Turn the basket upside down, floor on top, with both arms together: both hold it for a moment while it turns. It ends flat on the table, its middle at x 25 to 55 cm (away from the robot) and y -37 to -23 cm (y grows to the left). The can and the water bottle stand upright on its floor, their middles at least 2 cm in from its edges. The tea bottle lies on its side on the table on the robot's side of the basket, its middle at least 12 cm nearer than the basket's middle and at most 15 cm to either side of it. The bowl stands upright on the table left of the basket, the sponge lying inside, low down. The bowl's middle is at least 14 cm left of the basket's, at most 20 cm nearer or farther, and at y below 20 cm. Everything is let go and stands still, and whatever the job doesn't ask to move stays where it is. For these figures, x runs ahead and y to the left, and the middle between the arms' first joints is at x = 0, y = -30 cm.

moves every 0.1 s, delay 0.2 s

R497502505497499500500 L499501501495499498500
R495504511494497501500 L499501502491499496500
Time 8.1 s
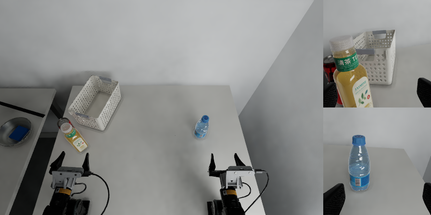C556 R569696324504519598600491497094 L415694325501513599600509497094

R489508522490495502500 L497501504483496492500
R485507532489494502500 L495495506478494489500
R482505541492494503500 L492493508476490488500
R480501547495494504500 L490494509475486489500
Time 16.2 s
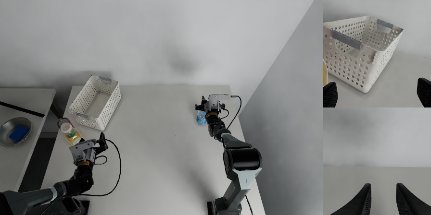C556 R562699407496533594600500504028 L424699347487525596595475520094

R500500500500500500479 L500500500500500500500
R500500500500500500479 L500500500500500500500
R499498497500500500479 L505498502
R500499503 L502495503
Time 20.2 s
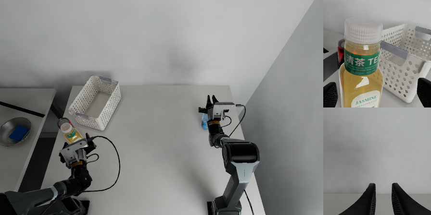C556 R566693400499501600600499501022 L409700344464525590590485540094

R499501498 L503497502
L502498502
L502498502
L502498501
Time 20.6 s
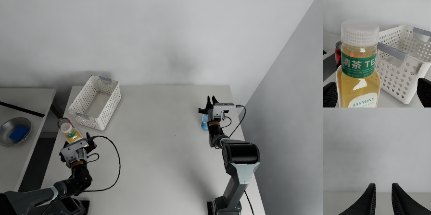C556 R565693399498502600600500502022 L410699345465524590591485539094

L502498501
L501498501
L501498501
L501498501
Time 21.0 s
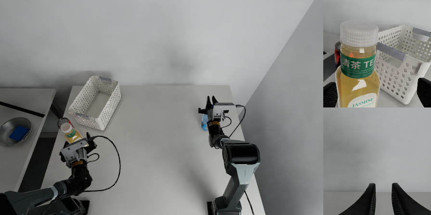C556 R565693399498503600600499502022 L410699345465524591591485539094

L502498501
L502498501
L501498501
L501498501
L501498501
L502498501
L502498501
L501498501
L501499501
R500486503503500500490 L495505497498499502500
R500472507506500500490 L488512494495497504500
R500468514507500500490 L481515500493495506500
R501464521509500499490 L477517508493494507500
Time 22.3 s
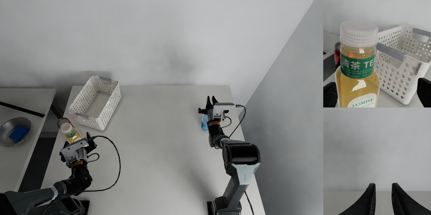C556 R565693399498504600600500502022 L410699345465524590591485539094

R502462529512501499490 L479515517495495507500
R503466536514501498490 L482511523498497505500
R505472540514502498490 L485506523500498503500
R506474541514502497490 L487503521501499502500
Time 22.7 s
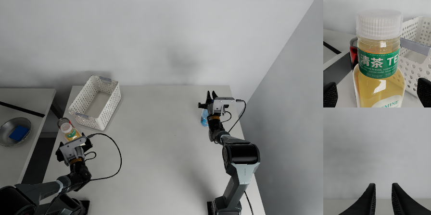C556 R565689406499501600600501501022 L402704347456527586588497547094

R507472540516502497490 L492501513
R507468539517503496490 L496499506
R508465538517503496490 L498498502502498498460
R509462537518503496490 L498497500502498498460
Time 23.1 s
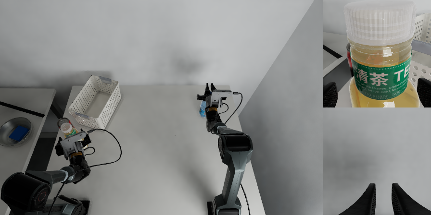C556 R566690420500496600600501501022 L398706353455526585589502546094

R509459536518503497490 L497496500503498498460
R510459536518503497490 L496496499503497498460
R510459529516503497490 L497496499503497498460
R510459522515503496490 L497496499503497498460
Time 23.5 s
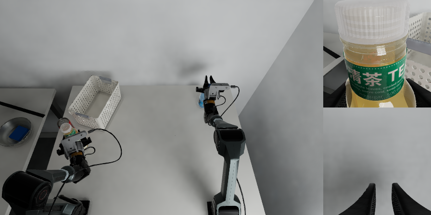C556 R567690433501487599600500499022 L399706354455526586589502546062

R509459510513503496490 L495477501506497500460
R508458502512503497490 L494459503509497502460
R507459498511502497490 L503448500510504499460
R506459497511502497490 L510439498513510496490
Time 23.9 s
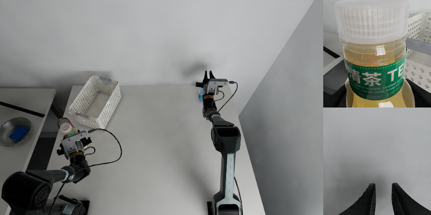C556 R568690442502482598600499498022 L399706354456527586589502545058

R506459496511502497490 L522449492513518492490
R506459496511501497490 L532463488512524490490
R506459496510501497490 L544472485508530492490
R506459495510501497490 L552476483505532495490
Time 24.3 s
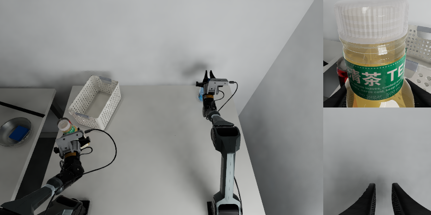C556 R568690442503482598600500497022 L405696351471526592595494532058

R505459495510501497490 L556476484500531501490
R505459496510501497490 L555476487498529505490
R505459496510501497490 L551476489496527509490
R505459495511501497490 L548474491496526510490
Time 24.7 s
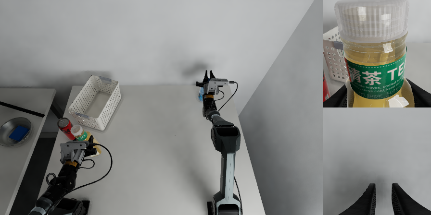C556 R568690442503482598600500497022 L422697343508533594599491495057

R505459495511501497490 L543477490495524511490
R505459495510501497490 L539481489493523513490
R505459495510501497490 L536487488491522514490
R505459495511501497490 L535493488489521514490
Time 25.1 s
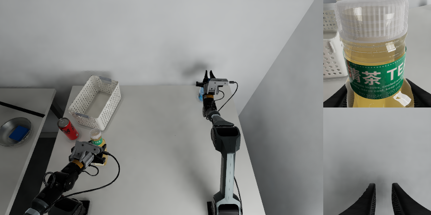C556 R568690442503482598600500497022 L437699337529551581593504464057

R505459495511501497490 L534499489487520514490
R505459495510501497490 L534502489486520514490
R505459495511501497490 L533503489486520515490
R505459495511501497490 L532504487485521516490
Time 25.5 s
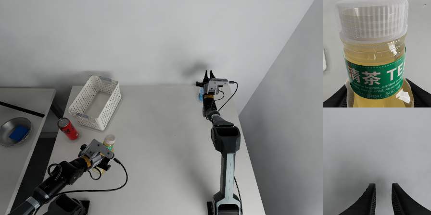C556 R568690442503482598600500497022 L445703330533572561578515439057

R505459495510501497490 L530505485485521518490
R505459495510501497490 L529506483484521519490
R505459495511501497490 L526507481483521520490
R505459495511501497490 L524507479483520521490
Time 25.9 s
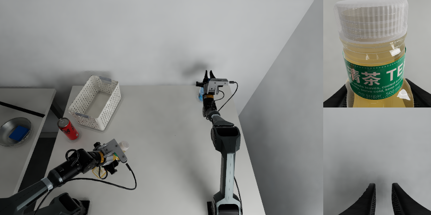C556 R568690442503482598600500497022 L453708326526589538557518420057

R505459495511501497490 L521507477482520522490
R505459495510501497490 L518507475482520524490
R505459495510501497490 L515505474482520525490
R504462496510501497490 L512504472482519526490
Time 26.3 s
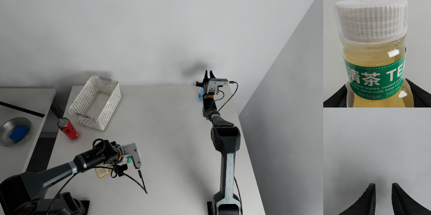C556 R568690442503482598600500497022 L461713322508598518531515406057

R503462496510501497490 L507508473484516523490
R502462495510501497490 L502512474486513521490
R502464495509501497490 L494512478488507517490
R502464495509501497490 L489509480489502515490
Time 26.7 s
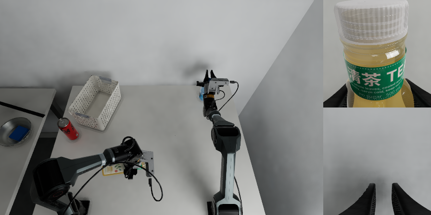C556 R569690442503481598600499496022 L469720318487599506506506400057

R502464495509501498490 L486498483491499511490
R502464495509501498490 L485489483493498508490
R502464495509501498490 L485483483494498506490
R502464495509501498490 L485482483495497506490
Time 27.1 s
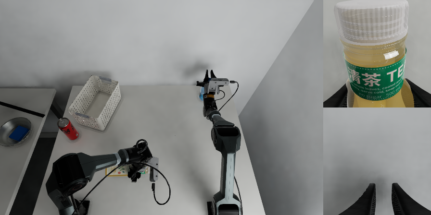C556 R569690442503481598600499496022 L470728317478597501499501400057

R502464495509501498490 L485482483495497506490
R502465495509501498490 L485482483495497506490
R502468496509500498490 L485482483495497506490
R502475497507500499490 L485482483495497506490
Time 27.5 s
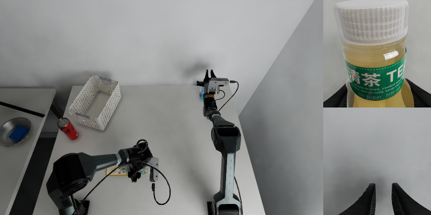C556 R569688442503480598600498496022 L470728317478597501498501400057

R502483497504500499490 L485482483495497506490
R501487498503500499490 L485484484495496506490
R501488498 L486487486495497506490
R501488498 L488492489495497505490
